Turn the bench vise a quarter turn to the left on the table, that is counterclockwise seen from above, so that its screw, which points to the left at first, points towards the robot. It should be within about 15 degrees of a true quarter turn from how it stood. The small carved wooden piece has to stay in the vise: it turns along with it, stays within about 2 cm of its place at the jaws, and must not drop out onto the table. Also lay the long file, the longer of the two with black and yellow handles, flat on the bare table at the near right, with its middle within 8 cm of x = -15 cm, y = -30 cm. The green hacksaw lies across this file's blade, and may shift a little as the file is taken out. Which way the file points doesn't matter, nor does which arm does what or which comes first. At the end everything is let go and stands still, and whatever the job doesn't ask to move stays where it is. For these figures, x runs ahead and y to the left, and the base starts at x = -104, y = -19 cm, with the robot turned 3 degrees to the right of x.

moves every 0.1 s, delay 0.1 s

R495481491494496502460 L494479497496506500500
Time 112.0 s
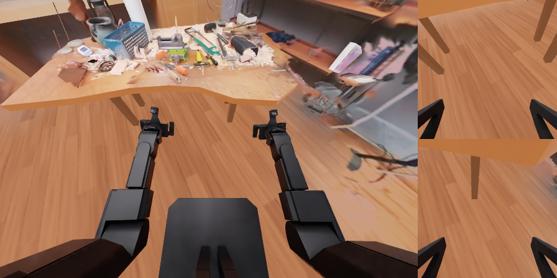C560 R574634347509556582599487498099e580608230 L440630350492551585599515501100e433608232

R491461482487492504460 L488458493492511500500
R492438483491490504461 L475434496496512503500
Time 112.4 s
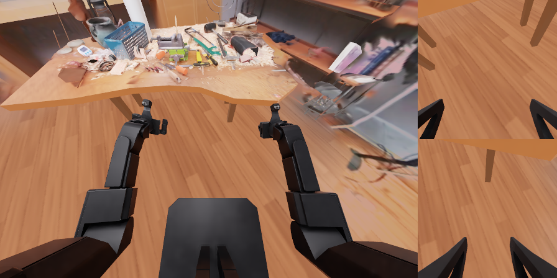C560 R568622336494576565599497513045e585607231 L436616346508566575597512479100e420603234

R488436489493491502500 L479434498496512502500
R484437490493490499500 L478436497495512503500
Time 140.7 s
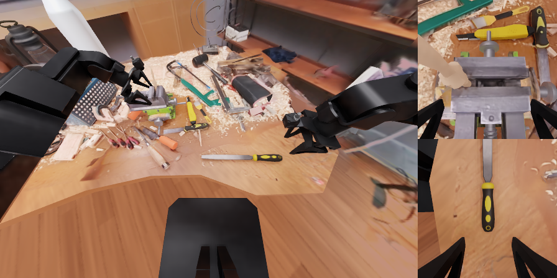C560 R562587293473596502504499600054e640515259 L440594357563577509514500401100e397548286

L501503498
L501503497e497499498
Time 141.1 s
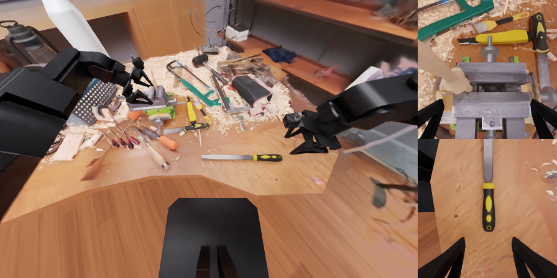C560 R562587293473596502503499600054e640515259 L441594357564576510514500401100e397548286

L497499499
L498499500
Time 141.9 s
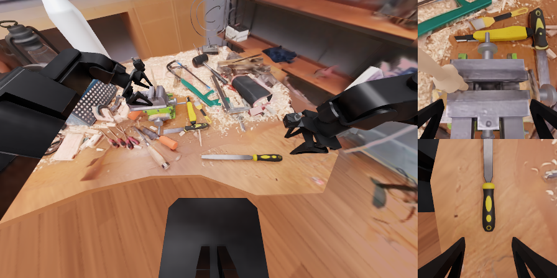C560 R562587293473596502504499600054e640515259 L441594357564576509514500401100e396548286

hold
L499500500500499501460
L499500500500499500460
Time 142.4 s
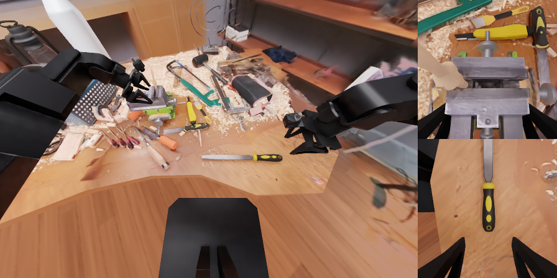C560 R562587293473596502504499600054e640515259 L440595357563577509515500401074e396548285

L501499501500500500460
L502500500500500500460
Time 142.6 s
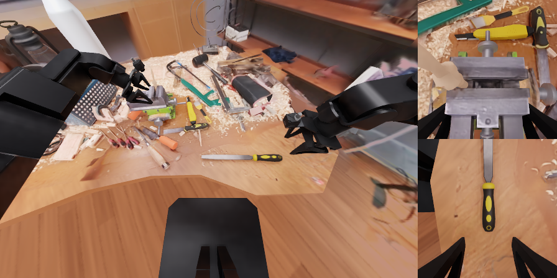C560 R562587293473596502504499600054e640515259 L440595357563577509515500401074e396548285

L501493501
L502486500
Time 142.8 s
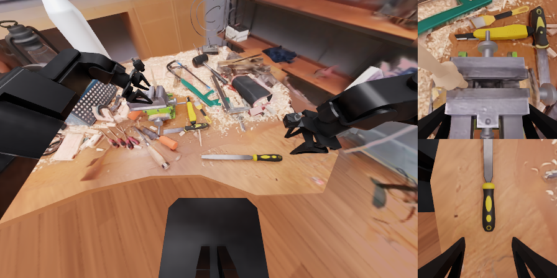C560 R562587293473596502504499600054e640515259 L441594357563577509516499401074e396547285

L501476501501499500490
L501467502502497500490
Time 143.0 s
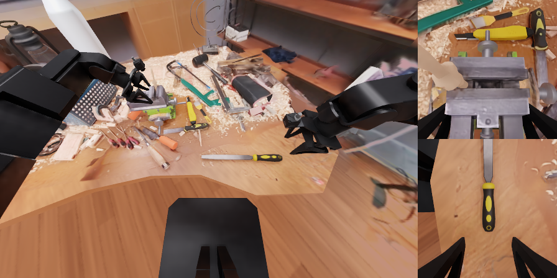C560 R562587293473596502504499600054e640515259 L441594356562578508518496402074e395545285

L503463503504494500490
L506458506506491499490e481477487
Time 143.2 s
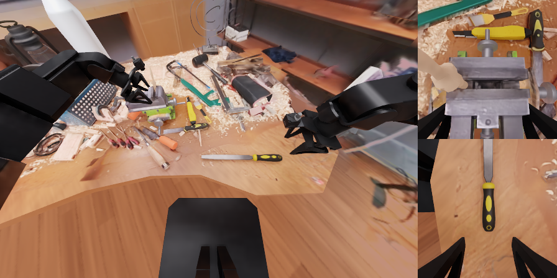C560 R562587293473596502504499600054e640515259 L440593355560579509521494402074e393543284

L512459507507488497490e481485482
L518459507508486497490
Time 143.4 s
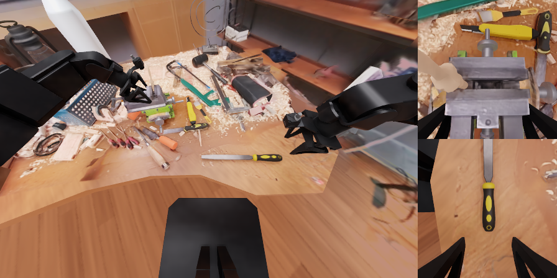C560 R562587293473596502504499600054e640515259 L439592355555582516535495407074e388541280

L524460506509485494490
L527462502509487494490
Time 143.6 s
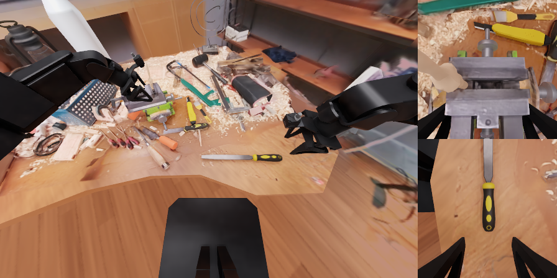C560 R562587293473596502504499600054e640515259 L439592356551583523547496412074e386541277

L526460504509486494490
L524457506510485495490
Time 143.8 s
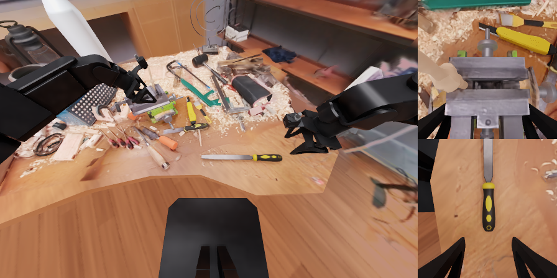C560 R562587293473596502504499600054e640515259 L443593355547583531560497420074e384543273

L520457507510484495490
L518458507510485496490
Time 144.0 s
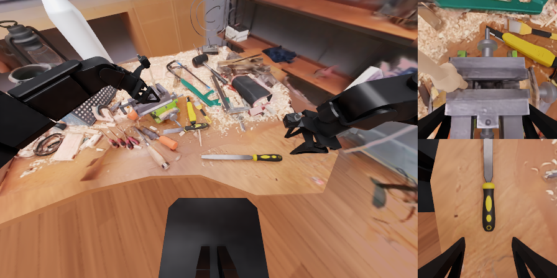C560 R562587293473596502504499600054e640515259 L445592355541583538571497430074e383544272

L515459508510485497490
L513460509510484497490
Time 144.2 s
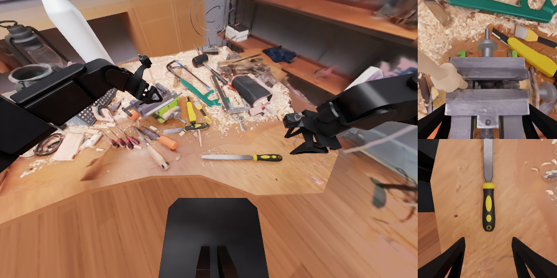C560 R562587293473596502504499600054e640515259 L445592355534583544580498441074e383546270

L515460510511484496490
L517460511511485496490
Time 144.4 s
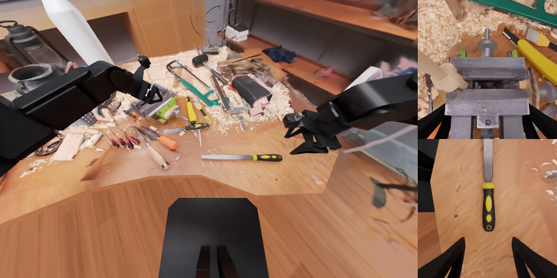C560 R562587293473596502504499600054e640515259 L444592355528584548587499451074e383547270

L521461511511486496490
L523461511511486496490e516517513
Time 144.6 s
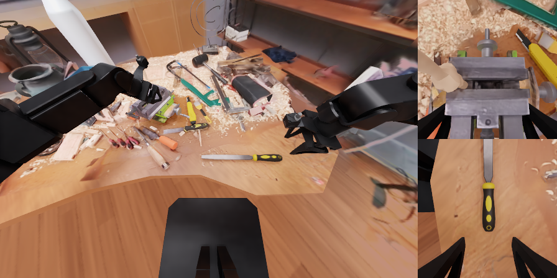C560 R562587293473596502504499600054e640515259 L443593355519584551593501464074e384549270

L522462511511485496490e518516515
L520463512511484496490
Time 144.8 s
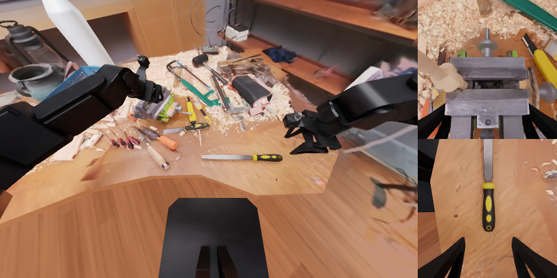C560 R562587293473596502504499600054e640515259 L445593354509583554598502481074e388554273

L518463512511485498490
L517465512511485498490
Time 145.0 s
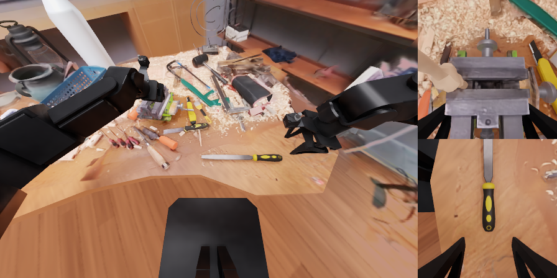C560 R562587293473596502504499600054e640515259 L445593354500583556600503495074e392557276

L517471513511488498490
L516478514511491497490
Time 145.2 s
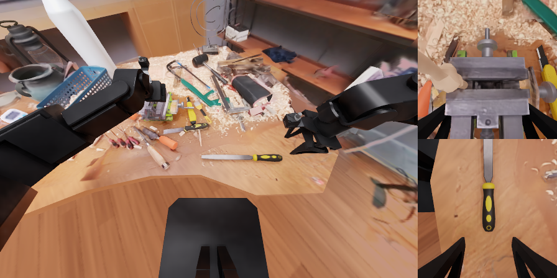C560 R562587293473596502504499600054e640515259 L446593354493582557600504507074e395558278

L512483514509494498490
L508486513508497499490
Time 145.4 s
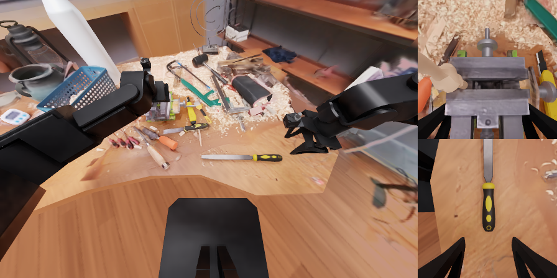C560 R562587293473596502504499600054e640515259 L448594354491581558599503512074e397560280

L505489511507498499490
L504491510506498499490
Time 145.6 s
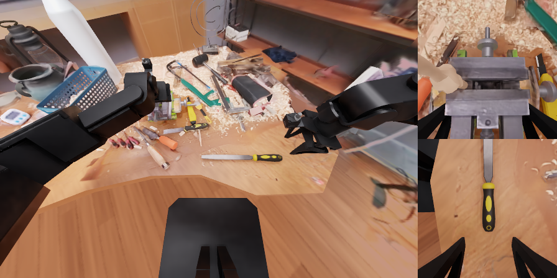C560 R562587293473596502504499600054e640515259 L448594355490580559599503513074e398560280

L505491509505498499490
L505494508504499499490
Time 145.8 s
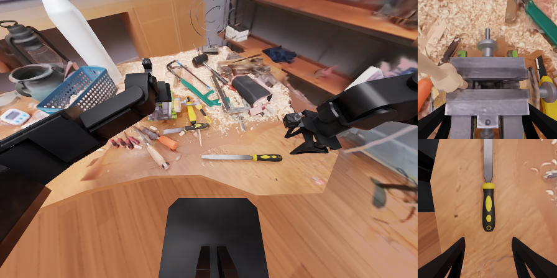C560 R562587293473596502504499600054e640515259 L448594356489579560599503514074e399561280

L505497507504500499490
L504500506503500499490
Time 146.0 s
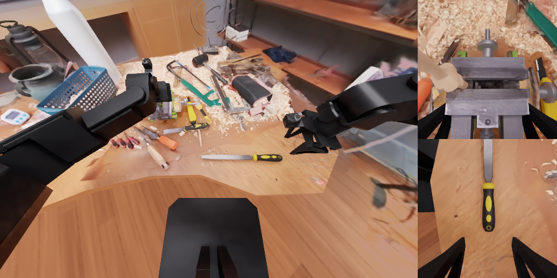C560 R562587293473596502504499600054e640515259 L448594356489578562599502515074e399562280

L504502505
L504502504
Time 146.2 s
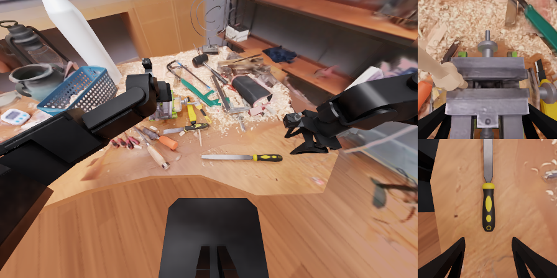C560 R562587293473596502504499600054e640515259 L448594357489577563599502514074e399562280

L503501504
L503501503
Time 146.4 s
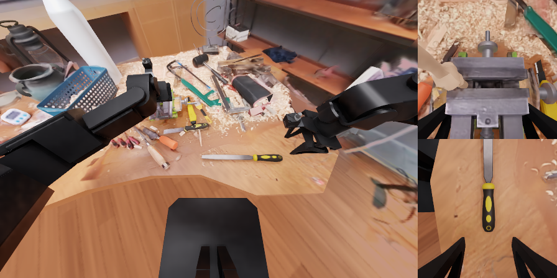C560 R562587293473596502504499600054e640515259 L448594357489577563599502514074e399562280

L503501503
L503501503
L503501503
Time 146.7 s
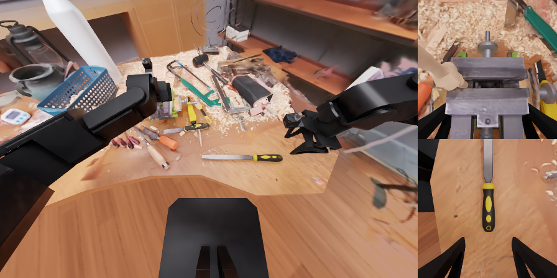C560 R562587293473596502504499600054e640515259 L448594357490577563599502514074e399562280

L503501502
L503501502
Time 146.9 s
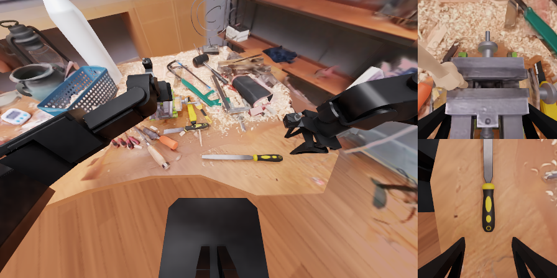C560 R562587293473596502504499600054e640515259 L449594357490577563599501515074e399563280

L502501501
L502501501500500500527
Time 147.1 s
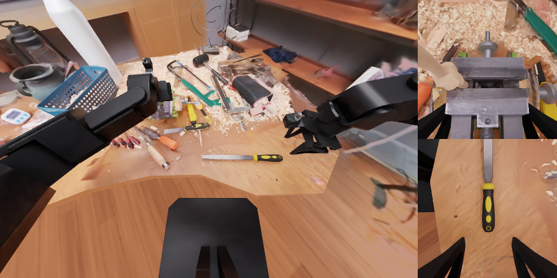C560 R562587293473596502504499600054e640515259 L449594357490577563599501515074e400563280

L502501501500500500527
L503500500500500499523
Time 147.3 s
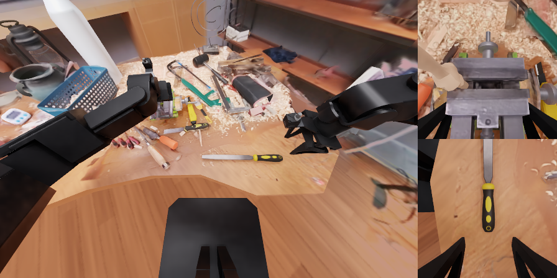C560 R562587293473596502504499600054e640515259 L449594358489576564599502515095e400563280

L503500499500501499505
hold
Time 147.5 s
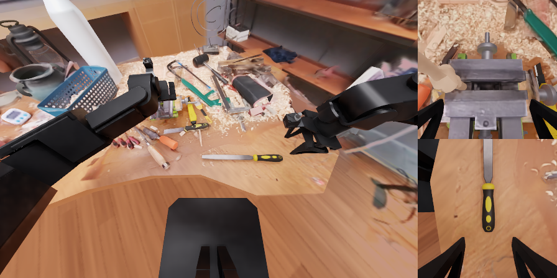C560 R562587293473596502504499600054e640515259 L449594358490576564599501515099e400563280

L501501498
hold
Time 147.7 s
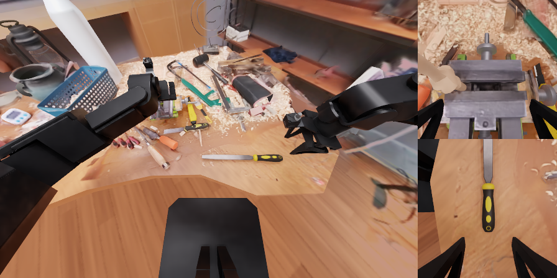C560 R562587293473596502504499600054e640515259 L449594358490576564599501515099e400563280

L502490491
L504479484
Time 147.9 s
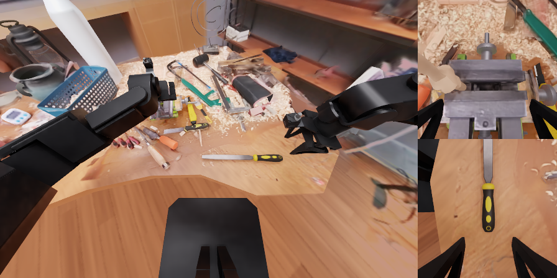C560 R562587293473596502504499600054e640515259 L449594357490577563599501515099e400563280

L504468481502502501500
L497464481502502502500
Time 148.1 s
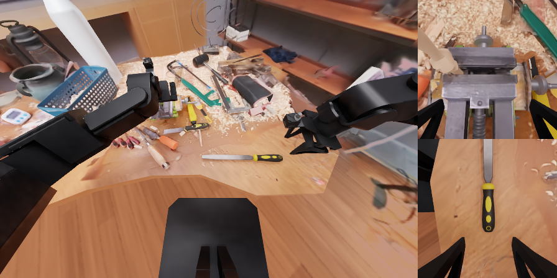C560 R562587293473596502504499600054e640515259 L451592353491578562599499515099e399562281

L490461478501507501500
L487462474499513501500
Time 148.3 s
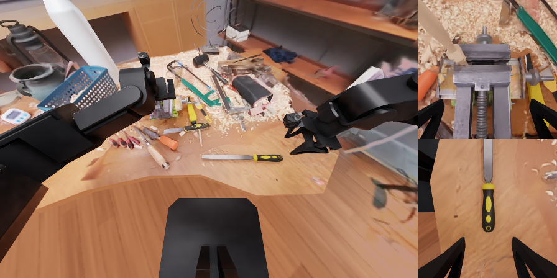C560 R562587293473596502504499600054e640515259 L451586349492579561599500513099e396558280

L480461470498514500500e460459474
L478455472500512500500e461455471
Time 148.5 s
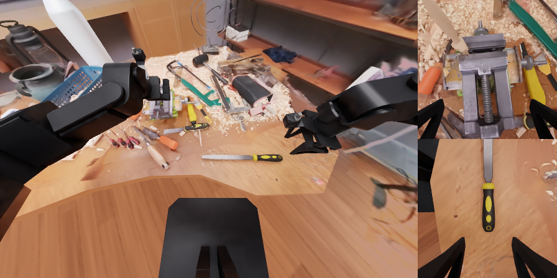C560 R562587293473596502504499600054e640515259 L450581343500582558600499502099e390552276

L482465485503507502500
L494486494
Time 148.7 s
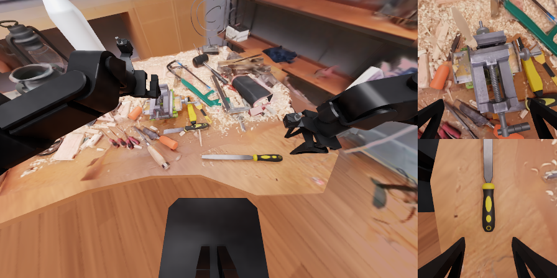C560 R562587293473596502504499600054e640515259 L445573338503581558600500495099e384545272

L500496500
L499497500
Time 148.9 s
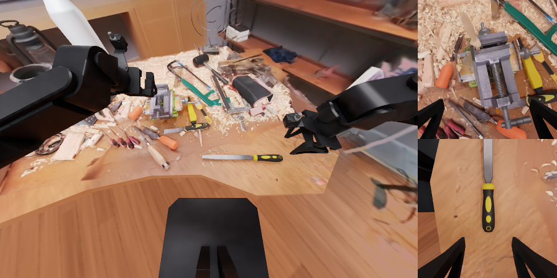C560 R562587293473596502504499600054e640515259 L445572337504581558600500494099e382544270

L499498500
L499498500
L499498500
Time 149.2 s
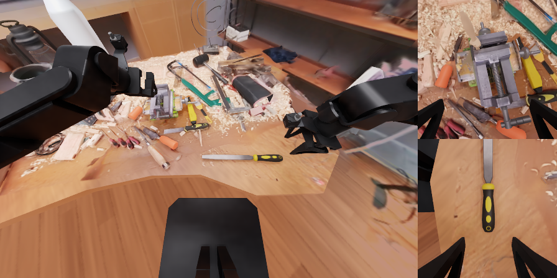C560 R562587293473596502504499600054e640515259 L445572337504581558600500494099e382544270

L499498500
L500498500
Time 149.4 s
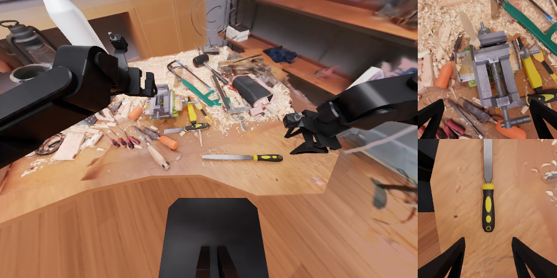C560 R562587293473596502504499600054e640515259 L445572337504581558600500493099e382544270

L499498500
L499498501
hold
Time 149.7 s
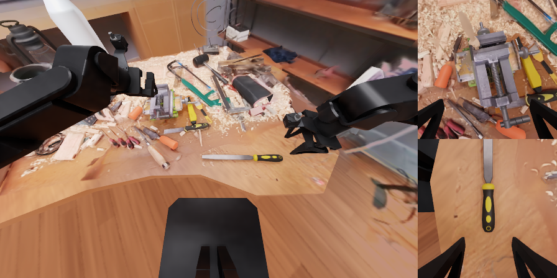C560 R562587293473596502504499600054e640515259 L445571337504581558600500493099e382544270

hold
hold
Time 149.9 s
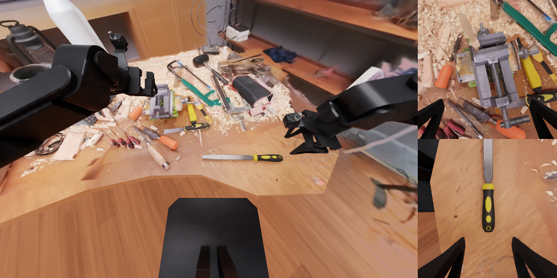C560 R562587293473596502504499600054e640515259 L445571337504581558600500493099e382543270

hold
hold
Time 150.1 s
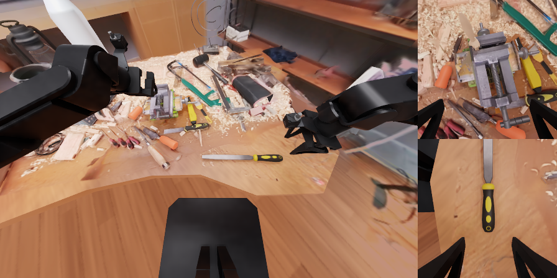C560 R562587293473596502504499600054e640515259 L445571337504581558600500493099e382543270

hold
hold
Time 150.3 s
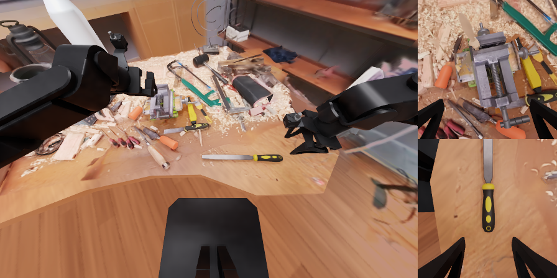C560 R562587293473596502504499600054e640515259 L445571337504581558600500493099e382543270

hold
hold
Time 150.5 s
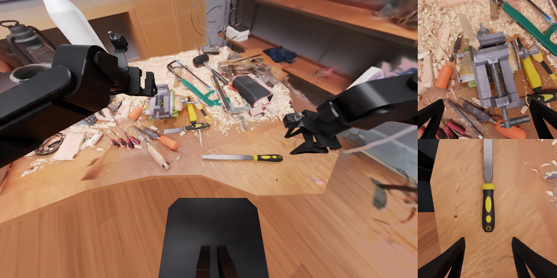C560 R562587293473596502504499600054e640515259 L445571337504581558600500493099e382543270

hold
hold
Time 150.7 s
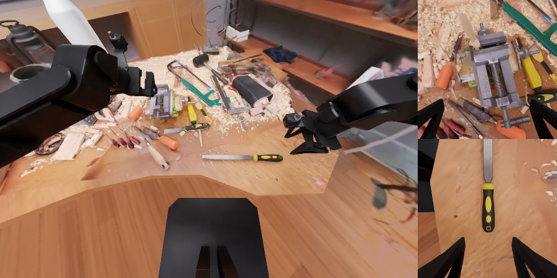C560 R562587293473596502504499600054e640515259 L445571337504581558600500493099e382543270

hold
hold
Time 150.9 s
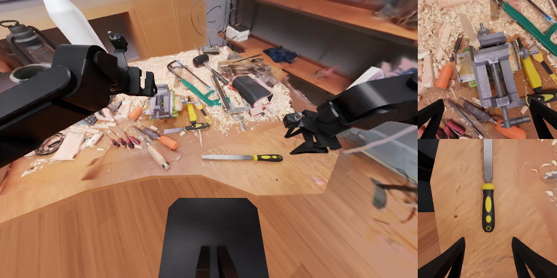C560 R562587293473596502504499600054e640515259 L445571337504581558600500493099e382543270

done
